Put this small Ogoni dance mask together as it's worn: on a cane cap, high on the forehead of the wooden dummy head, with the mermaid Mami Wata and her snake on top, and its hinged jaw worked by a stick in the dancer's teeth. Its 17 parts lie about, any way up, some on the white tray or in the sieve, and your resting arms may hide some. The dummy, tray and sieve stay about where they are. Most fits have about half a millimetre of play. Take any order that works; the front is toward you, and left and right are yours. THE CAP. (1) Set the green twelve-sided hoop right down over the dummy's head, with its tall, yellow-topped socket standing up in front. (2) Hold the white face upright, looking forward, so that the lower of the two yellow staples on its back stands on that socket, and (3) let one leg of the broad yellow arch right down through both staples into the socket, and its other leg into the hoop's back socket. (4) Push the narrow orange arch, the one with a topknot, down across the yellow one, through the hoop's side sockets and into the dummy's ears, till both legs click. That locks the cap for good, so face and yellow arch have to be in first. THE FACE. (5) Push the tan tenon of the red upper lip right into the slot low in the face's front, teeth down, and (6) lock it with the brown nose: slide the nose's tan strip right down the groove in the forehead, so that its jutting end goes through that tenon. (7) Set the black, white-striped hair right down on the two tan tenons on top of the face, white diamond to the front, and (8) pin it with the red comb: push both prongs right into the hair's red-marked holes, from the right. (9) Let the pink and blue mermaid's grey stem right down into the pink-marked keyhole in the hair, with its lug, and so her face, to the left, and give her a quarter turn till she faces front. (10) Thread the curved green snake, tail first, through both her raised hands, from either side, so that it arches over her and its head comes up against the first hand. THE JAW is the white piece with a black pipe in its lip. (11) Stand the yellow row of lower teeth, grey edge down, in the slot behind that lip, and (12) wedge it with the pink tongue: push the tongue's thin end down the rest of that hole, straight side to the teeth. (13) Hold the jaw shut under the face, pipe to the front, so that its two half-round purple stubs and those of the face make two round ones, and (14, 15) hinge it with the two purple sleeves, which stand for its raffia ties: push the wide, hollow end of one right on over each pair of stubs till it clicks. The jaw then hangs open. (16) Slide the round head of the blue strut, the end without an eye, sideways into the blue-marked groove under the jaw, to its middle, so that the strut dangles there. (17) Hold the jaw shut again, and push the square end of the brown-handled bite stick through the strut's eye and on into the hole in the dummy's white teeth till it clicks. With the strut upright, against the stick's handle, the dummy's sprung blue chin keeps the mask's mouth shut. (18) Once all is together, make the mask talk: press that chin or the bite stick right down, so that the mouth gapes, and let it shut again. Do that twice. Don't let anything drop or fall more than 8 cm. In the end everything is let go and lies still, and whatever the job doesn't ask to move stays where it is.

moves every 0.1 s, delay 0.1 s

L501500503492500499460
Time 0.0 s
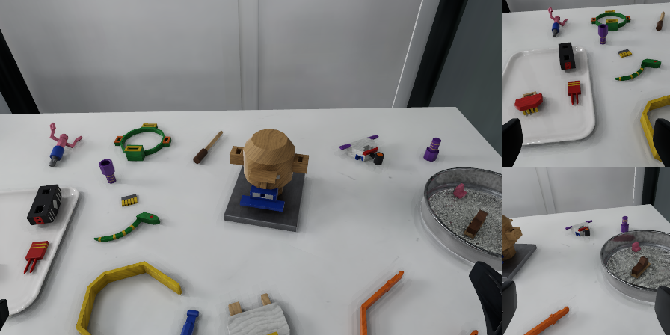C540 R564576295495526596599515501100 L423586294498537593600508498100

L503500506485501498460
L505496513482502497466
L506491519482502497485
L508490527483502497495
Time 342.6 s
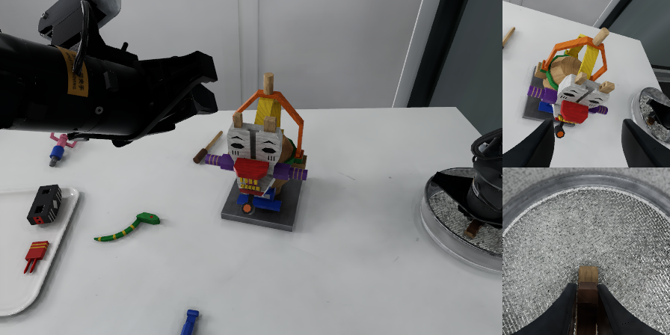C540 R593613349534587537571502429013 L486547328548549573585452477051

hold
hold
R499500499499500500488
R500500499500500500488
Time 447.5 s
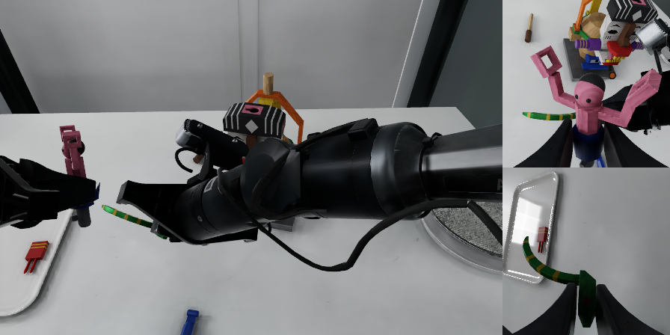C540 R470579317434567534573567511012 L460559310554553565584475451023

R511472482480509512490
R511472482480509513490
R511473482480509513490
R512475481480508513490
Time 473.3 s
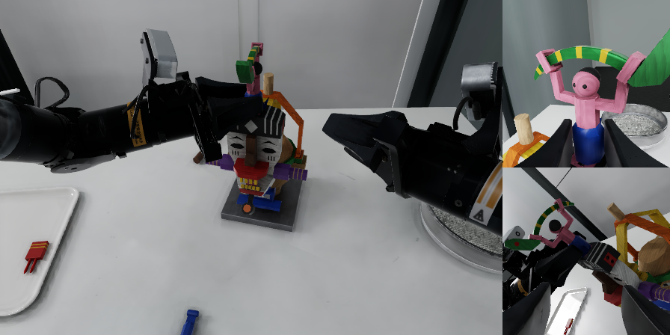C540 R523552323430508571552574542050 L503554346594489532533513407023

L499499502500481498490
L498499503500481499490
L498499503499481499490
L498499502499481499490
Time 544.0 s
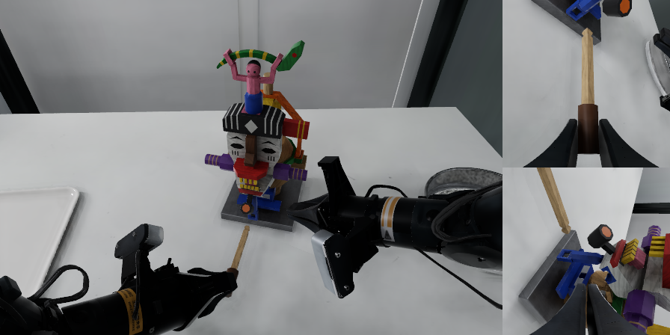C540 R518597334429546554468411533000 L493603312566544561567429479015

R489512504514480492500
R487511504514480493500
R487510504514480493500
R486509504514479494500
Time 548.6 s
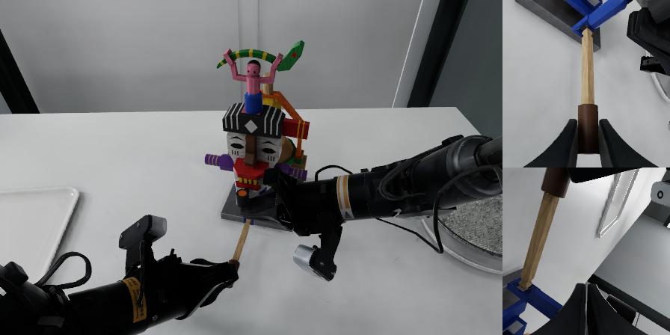C540 R501595336414542529452415478000 L494603316566544561567429478015

L501500502
L501500503
L501500504
L501500505
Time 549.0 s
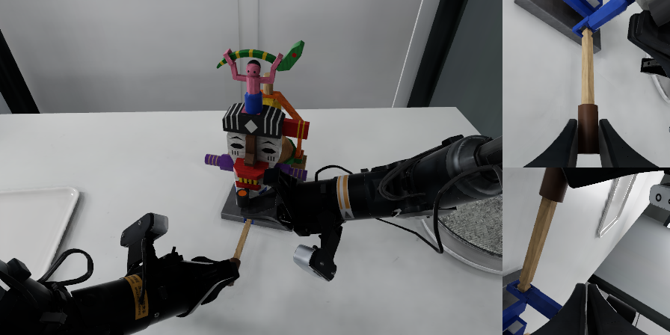C540 R501595336414542529452415478000 L494603317566544561567429478015

L501500506
L501501506
L502501506
L502500506
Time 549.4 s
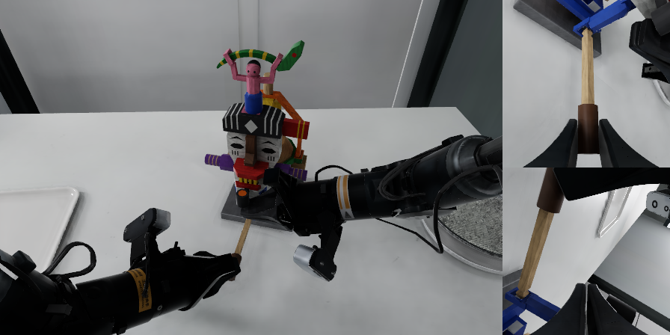C540 R501595336414542529452415478000 L494603319566544561567429478015

L502500506
L501500507
L502500507
L502500508
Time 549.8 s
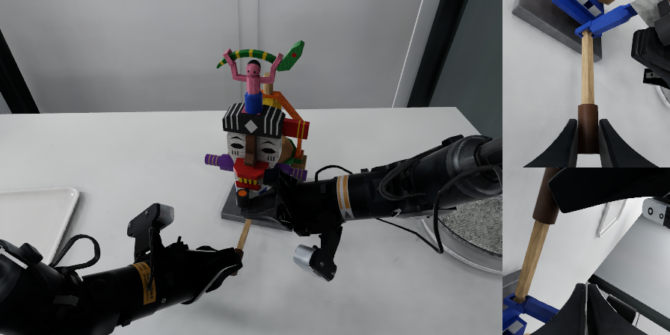C540 R501595336414542529452415478000 L495603321566544561567429478015

L501500505
L501500505
L502500507
L501500506
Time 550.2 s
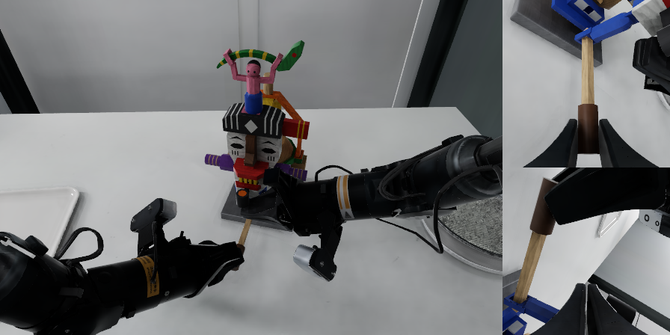C540 R501595336414542529452415478000 L496603323566544561567429478015

L501500506
L502499506
L502499505
L501500505
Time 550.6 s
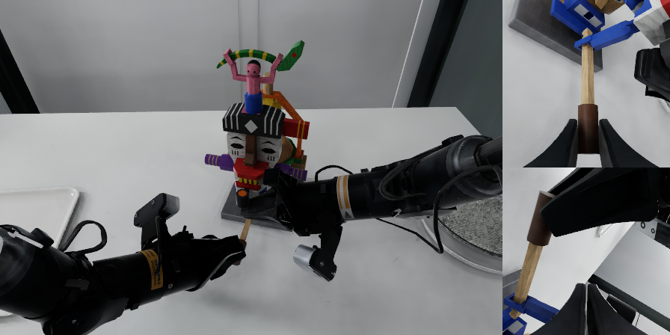C540 R501595336414542529452415478000 L496603325566544561567429479015

L502499507
L501500505
L501500506
L502499506
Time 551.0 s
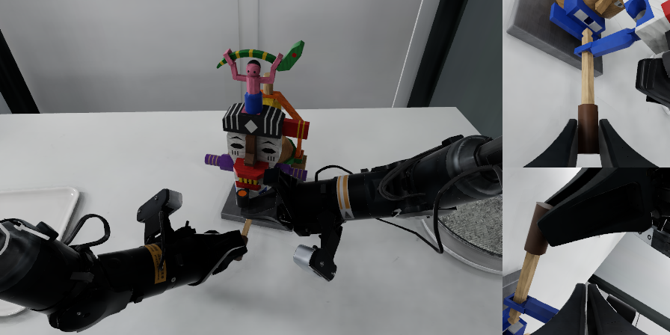C540 R501595336414542529452415478000 L496603327566544560567429479015

L502499505
L502499503
L502500502
L503500502
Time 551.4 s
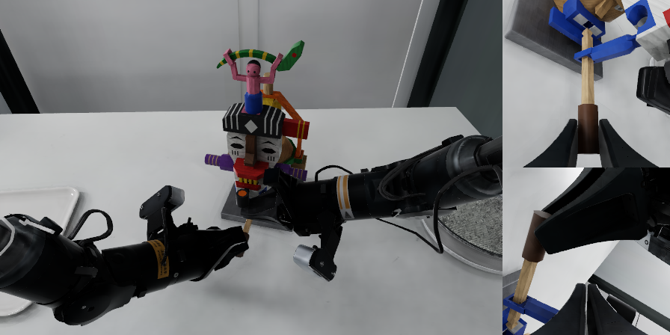C540 R501595336414542529452415478000 L497603328566544560567429479015

L503500501
L502499500
hold
hold
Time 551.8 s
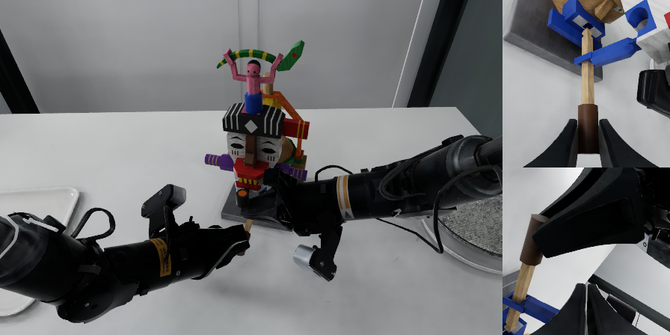C540 R501595336414542529452415478000 L497603329566544561567429479015

hold
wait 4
L502499501501500498490
L502499502
L502498502
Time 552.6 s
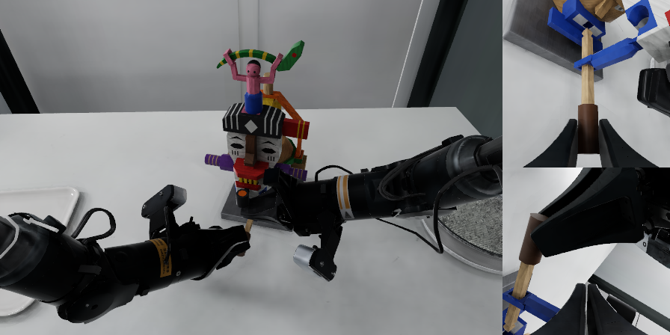C540 R501595336414542529452415478000 L498604329566544560567429478015

L502498502
L501499502
L501499501
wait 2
L501499502
L501499502
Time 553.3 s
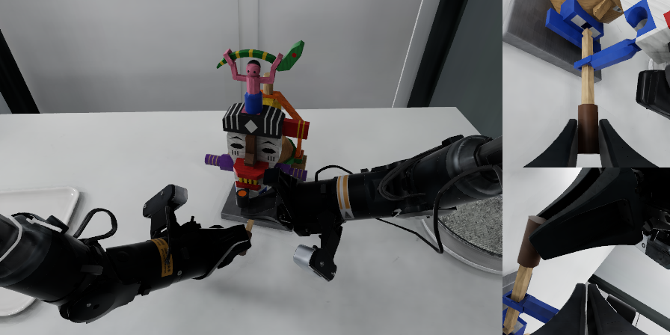C540 R501595336414542529452415478000 L498603329567544561567429478015

L501499502
L500499502
L500499502
L501499503
L501499504
L501499504
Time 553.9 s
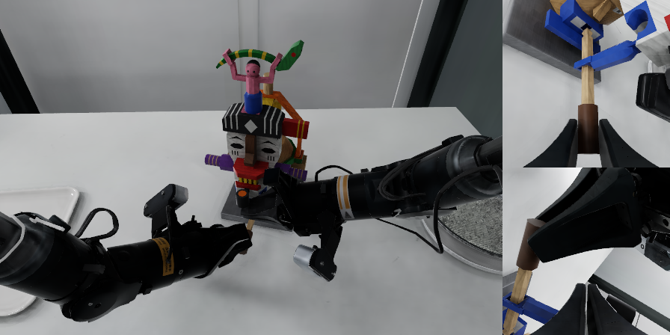C540 R501595336414542529452415478000 L498603329567543561566428478015

L501499503
hold
L500499502
L500499502
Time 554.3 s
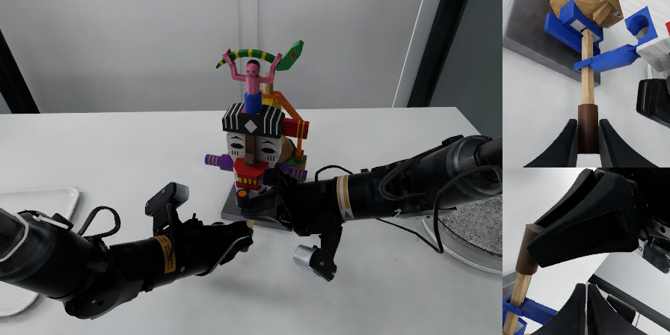C540 R501595336414542529452415478000 L499603330567543561566428479015

L500499503
L500498504
L500498503
L501498503
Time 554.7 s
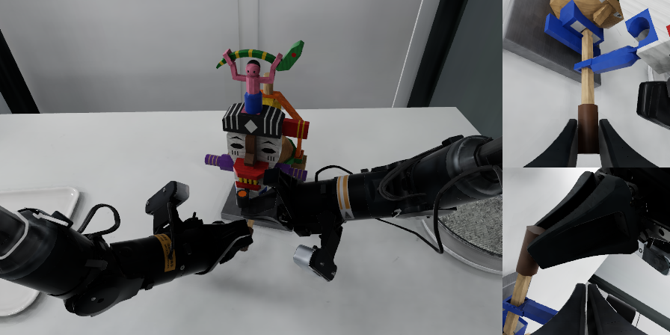C540 R501595336414542529451415478000 L499603331567543561566428479015

L501498502
L501498502
L501498502
L501498502
L500498502
L500500500
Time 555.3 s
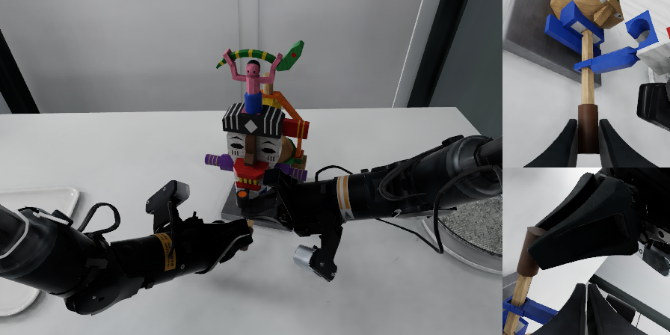C540 R501595336414542529451415479000 L499603331567544561566428479015

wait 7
R500499499
R500498499
R500498500
R500497500
R500497500
R500496500
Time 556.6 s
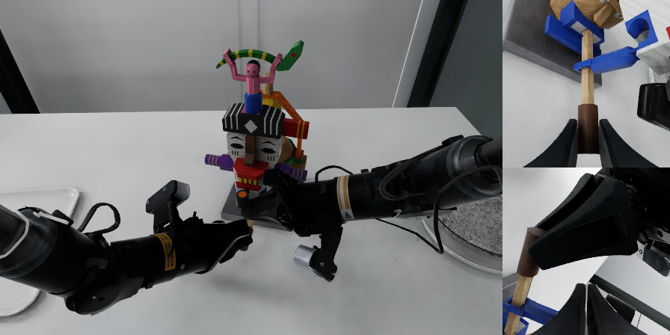C540 R501596336414542529451415479000 L498603331567544561567429478015

R500496500
R500497500
R500497500
R500497500
R500497500
R500497500
R499497500
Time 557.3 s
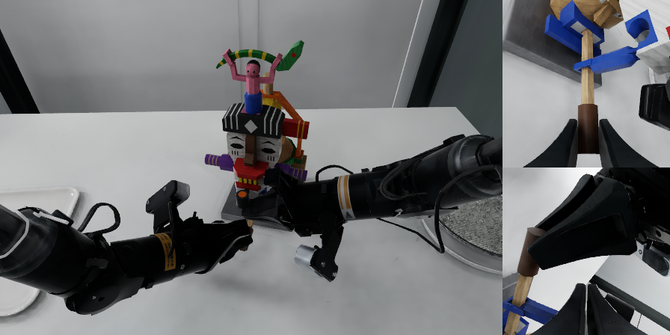C540 R501595336414542529451415479000 L498603331567544561567429478015

R499498500
R499498500
R499498500
hold
R500498500 L500499499499500499490
L499499499
R501498500 L499499498499500498490
R502499500 L499499498
R502499499 L499500498500500498490
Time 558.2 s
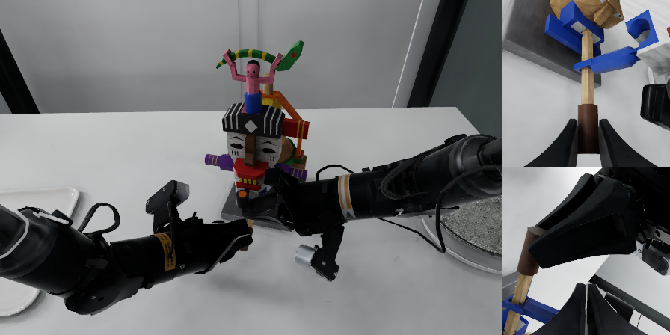C540 R502595336414543529451416479000 L499603331567543560566428479015

R502499499 L499500498500500498490
R502499499 L498499498
R502500499 L498499498499500498490
R503500499 L499500498
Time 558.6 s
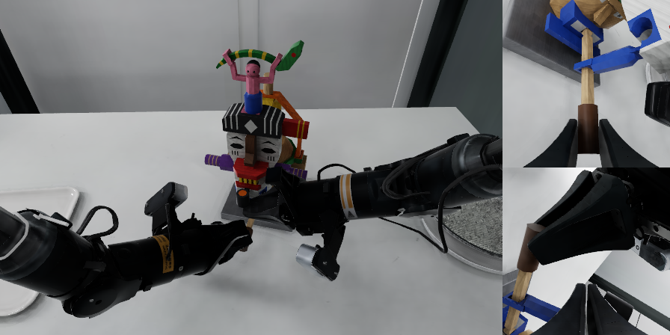C540 R502594336414542529451415479000 L498603330568542560565427479015

R502501499 L499500498
R502502500
R501502500
R502502500
